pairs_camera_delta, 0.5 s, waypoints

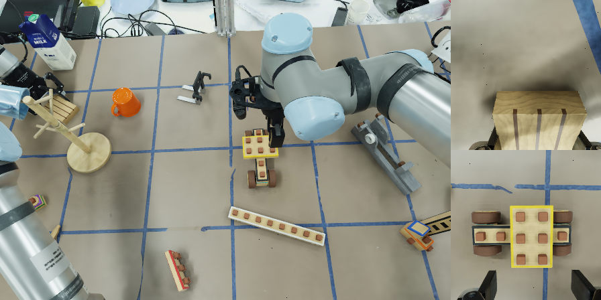R 114 -48 725, 5 43 90, -3 -90 44, 76. L -548 -136 960, 47 58 66, 51 -79 34, 69. Camera 802, -5 -42 -91

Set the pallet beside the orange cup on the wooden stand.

R: position x=+0 y=+0 z=+0 grip=-1 | L: position x=-4 y=-14 z=-31 grip=-40
